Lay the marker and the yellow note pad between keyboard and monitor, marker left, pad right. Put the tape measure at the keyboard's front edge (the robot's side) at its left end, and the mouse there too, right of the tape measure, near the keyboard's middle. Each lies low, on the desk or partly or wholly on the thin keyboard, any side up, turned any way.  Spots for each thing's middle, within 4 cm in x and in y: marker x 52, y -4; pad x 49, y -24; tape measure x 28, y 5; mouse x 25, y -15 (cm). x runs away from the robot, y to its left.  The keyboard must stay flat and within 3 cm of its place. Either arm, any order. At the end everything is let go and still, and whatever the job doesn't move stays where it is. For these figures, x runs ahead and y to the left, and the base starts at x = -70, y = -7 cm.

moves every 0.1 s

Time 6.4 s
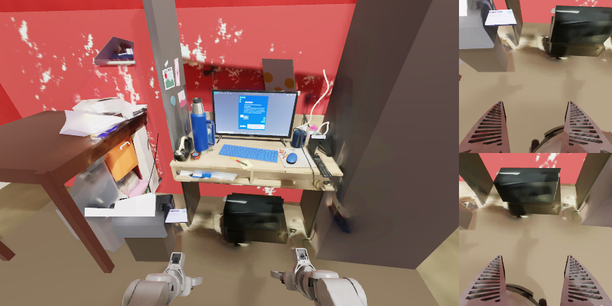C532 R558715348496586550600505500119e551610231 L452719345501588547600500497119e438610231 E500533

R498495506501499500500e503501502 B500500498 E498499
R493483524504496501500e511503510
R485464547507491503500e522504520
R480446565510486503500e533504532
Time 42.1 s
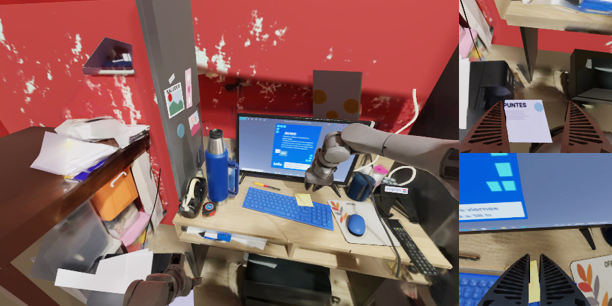C532 R594654414511591540597500475018e604557303 L453718345501588547600500497119e439609231 E500533

hold
R500501500500500500506
hold
R500501500500500500506
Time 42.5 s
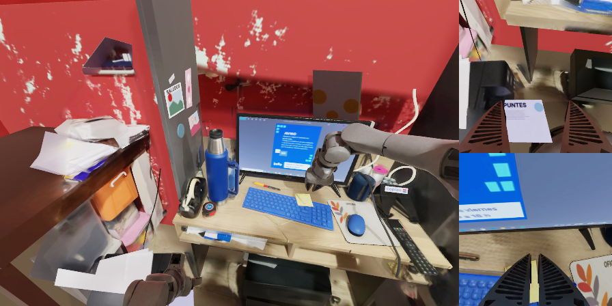C532 R594654414511591540597500474013e604557303 L453718345501588547600500497119e439609231 E500533

hold
R500501500500500500506
hold
R500500500500500500506
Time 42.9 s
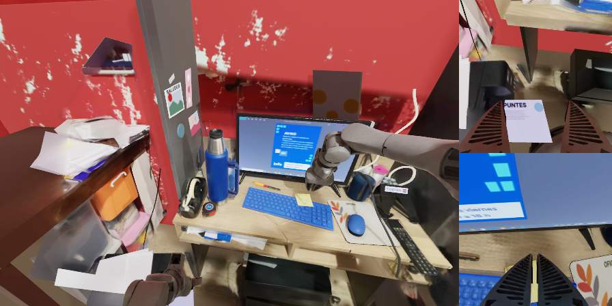C532 R594654414511591540597500474008e604557303 L453718345501588547600500497119e439609231 E500533

hold
R500501500500500500506
hold
R500501500500500500506
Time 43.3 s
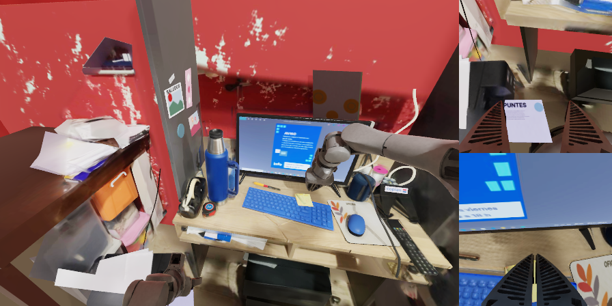C532 R594654414511591540597500474003e604557303 L453718345501588547600500497119e439609231 E500533

hold
R500500500500500500506
hold
R500500501500500500506
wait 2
R497501498501498499540
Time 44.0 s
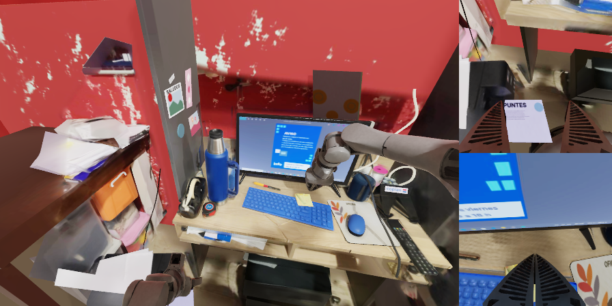C532 R593654414510591541597500475007e604557302 L453718345501588547600500497119e439609231 E500533

R494502496503497499540
R494503494504497499540
R496503493503497499540
R496503494503497499534
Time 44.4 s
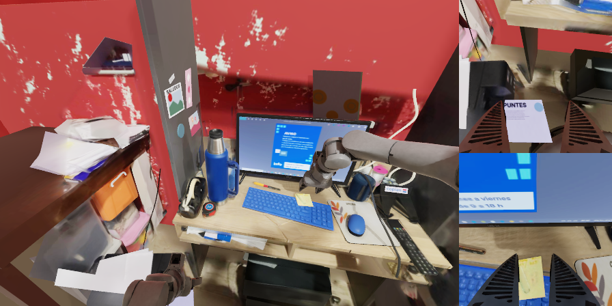C532 R590654412509589545598500480068e609558298 L453718345501588547600500497119e439609231 E500533

R496503496503497499517
R497503496502498499505
R498502496501498500500
R498502496501498500500
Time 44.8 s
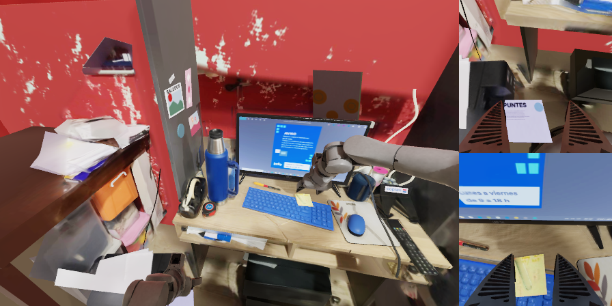C532 R589654411508587548598500482078e612558296 L452718345501588547600500497119e439609231 E500533

R497503497502498499500
R496503497
R497504496501498500500
R499503497
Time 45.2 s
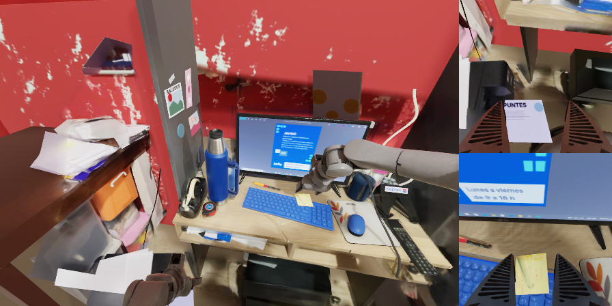C532 R587655410507586550599500485078e613559294 L452718345501588547600500497119e439609231 E500533

R498503497501499499500
R498503497502499499500
R499503496
R500503496501499500500
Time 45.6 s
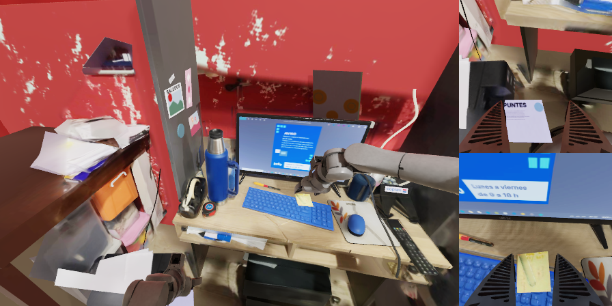C532 R586655409507585552599501486078e614559292 L452718345501588547600500497119e439609231 E500533

R499503497501498499500
R498503497
R497503497501498500500
R498502498
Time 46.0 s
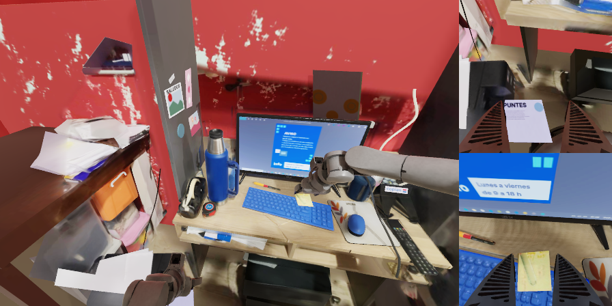C532 R585655408507584554599500488078e615559291 L452718345501588547600500497119e439609231 E500533

R498503497
R497503498501499500500
R499503498
R500503498
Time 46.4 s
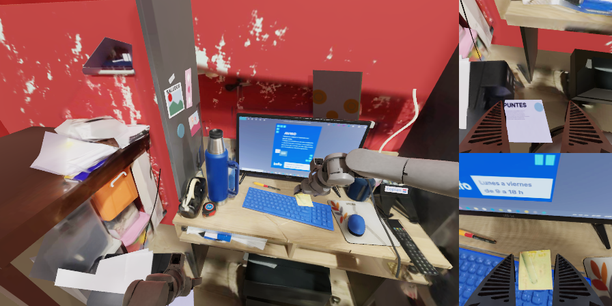C532 R585655408506583555599500488078e616560290 L452718345501588547600500497119e439609231 E500533

R500502499
R499502499
R499502499
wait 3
R500504502
R500507504
R501508505
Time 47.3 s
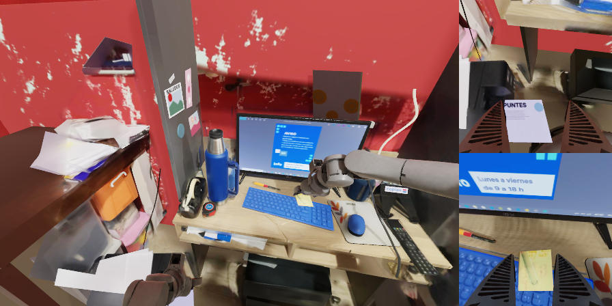C532 R585657409506583555599500489078e615560290 L452718345501588547600500497119e439609231 E500533

R501507505
R501507504
R500506504
R500505503
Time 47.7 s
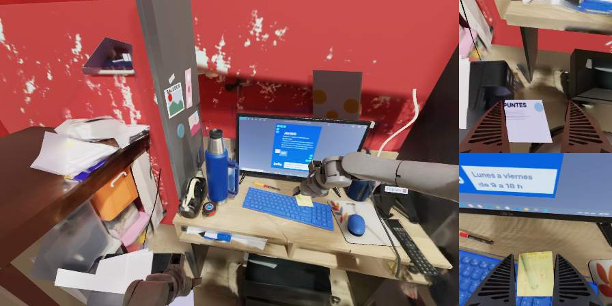C532 R585659410506583555599500489078e614561291 L452718345501588547600500497119e439609231 E500533

R500505503
R501505502
R501505502
R501504502
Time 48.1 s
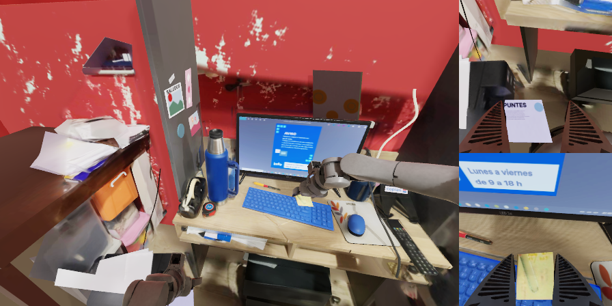C532 R585661411506583555599500489078e613562292 L452718345501588547600500497119e439609231 E500533

R500503501
R500502501
R501502501500500499495
R501501501500500499495
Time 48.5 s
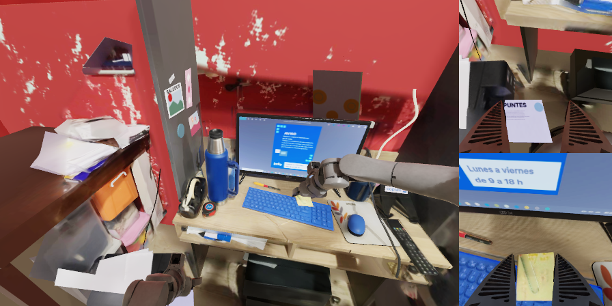C532 R584661411506583555599500489075e613562292 L452718345501588547600500497119e439609231 E500533

R501501500500500500492
R502501500500500500492
R502500500500500500492
R501500500500500500492
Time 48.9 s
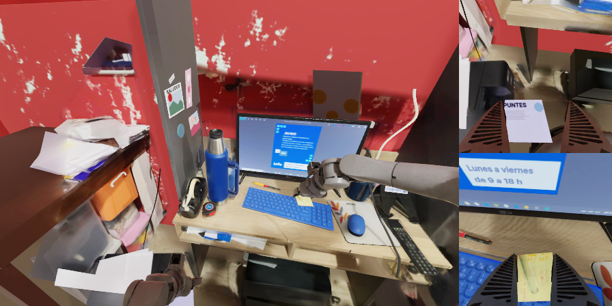C532 R585662411506583555599500489068e613562292 L452718345501588547600500497119e439609231 E500533

R500500500500500500495
R500500501500500500495
R502496504500500500506
R503491507
